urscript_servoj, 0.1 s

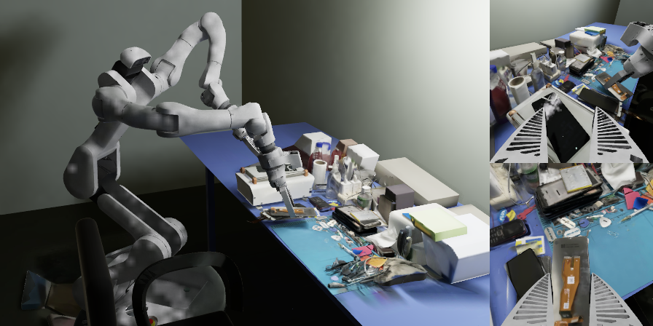R joints 39 -28 -91 -69 135 -56 -49, 658 -63 65, 34 12 -93, 29 -96 -1, 68. L joints -107 38 174 -158 -132 -30 42, 495 148 187, 75 -13 -65, -17 -99 0, 85. Camera 1066 -1665 841, -32 88 -34, 94 34 0
servoj([0.6788, -0.4824, -1.5926, -1.2117, 2.3524, -0.9819, -0.8516]) # right
rq_move(110) # right
servoj([-1.8631, 0.6600, 3.0455, -2.7549, -2.2977, -0.5288, 0.7324]) # left
rq_move(75) # left

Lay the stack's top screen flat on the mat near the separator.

servoj([0.7059, -0.4920, -1.6595, -1.2122, 2.4354, -0.8957, -0.8937]) # right
rq_move(121) # right
rq_move(73) # left
